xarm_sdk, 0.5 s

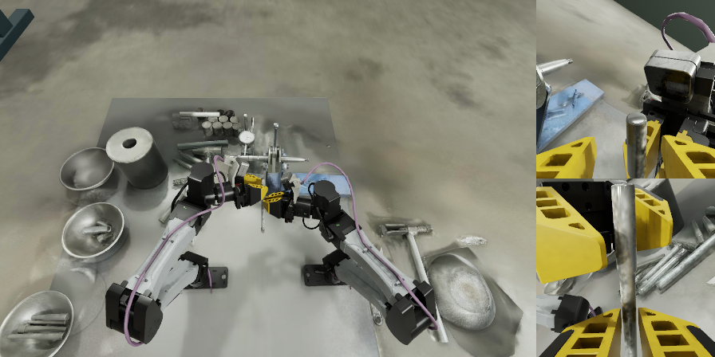R 169 -3 235, 27 95 -17, 82 -32 -48, 12. L 202 14 276, 27 -95 -16, -82 -32 48, 43. Camera -193 20 969, 52 -3 -85, -3 -100 2
right.set_servo_cartesian([169.4, -3.4, 235.4, -109.3, -59.1, 0.9])
right.set_gripper_position(106)
left.set_servo_cartesian([202.3, 14.2, 276.2, 108.7, -59.4, -0.3])
left.set_gripper_position(387)

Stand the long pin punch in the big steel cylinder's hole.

right.set_servo_cartesian([169.4, -3.6, 235.2, -109.4, -58.8, 0.9])
right.set_gripper_position(0)
left.set_servo_cartesian([199.6, 13.3, 277.1, 109.6, -59.2, -1.1])
left.set_gripper_position(0)
